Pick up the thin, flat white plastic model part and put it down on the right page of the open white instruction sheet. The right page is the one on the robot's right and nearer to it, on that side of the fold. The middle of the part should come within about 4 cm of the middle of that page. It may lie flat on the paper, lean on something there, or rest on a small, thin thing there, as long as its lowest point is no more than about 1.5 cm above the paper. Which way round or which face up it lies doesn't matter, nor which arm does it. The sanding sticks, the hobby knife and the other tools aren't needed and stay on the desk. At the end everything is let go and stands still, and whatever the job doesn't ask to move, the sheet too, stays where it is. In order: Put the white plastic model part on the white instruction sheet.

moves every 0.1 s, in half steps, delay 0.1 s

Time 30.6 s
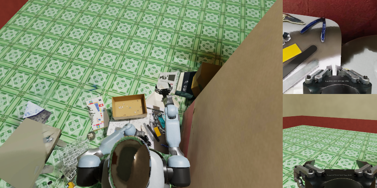C565 R542778407484526595599498517104e558779246 L522842282559576471472486405008e408774247

L500502500500500500495
hold
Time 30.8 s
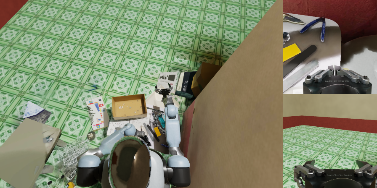C565 R542778407484526595599498517104e558779246 L522842282559576471472486405005e408774247

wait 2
L500494500500500500504
L498486500
L500466500
L500452502
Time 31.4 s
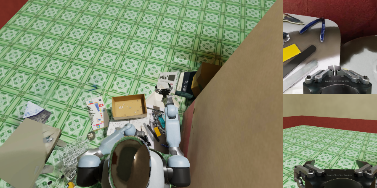C565 R542778407484526595599498517104e558779246 L522841281558576471472485405005e408774247

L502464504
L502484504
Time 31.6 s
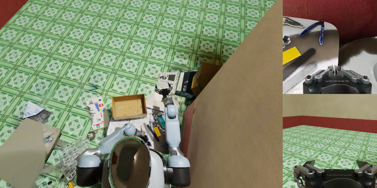C565 R542778407484526595599498517104e558779246 L522837281558576471472485405003e407774248

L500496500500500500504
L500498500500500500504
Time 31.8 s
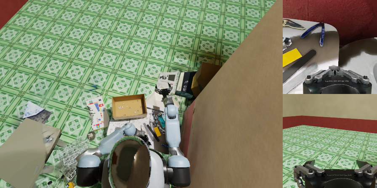C565 R542778407484526595599498517104e558779246 L522836282559576471472486405000e407774248

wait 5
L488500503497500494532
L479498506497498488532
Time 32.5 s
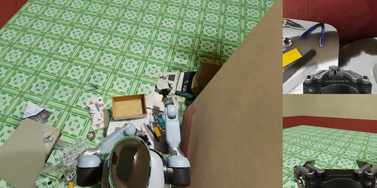C565 R542778407484526595599498517104e558779246 L523836282559575471471486405003e407774248

L471504507497496490525
L478504502497498492508
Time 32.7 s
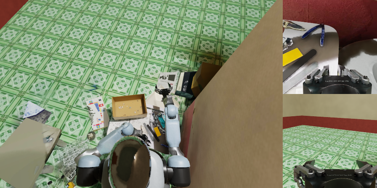C565 R542778407484526595599498517104e558779246 L520835282563572470471486405027e405773246

L484500504497498494500
L486500503497498494500
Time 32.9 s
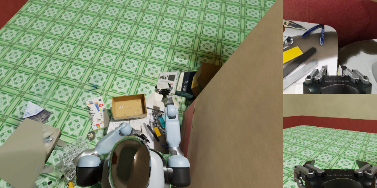C565 R542778407484526595599498517104e558779246 L518835283565570470471486405031e403772245

L488502503497498494500
L486504501497498494500
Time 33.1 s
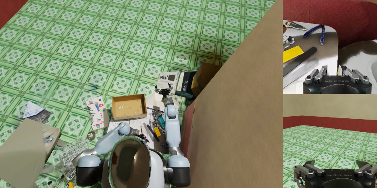C565 R542778407484526595599498517104e558779246 L517835283566569470471486405031e402772244

L486502501e482492502
L490502501500500496500e485492506
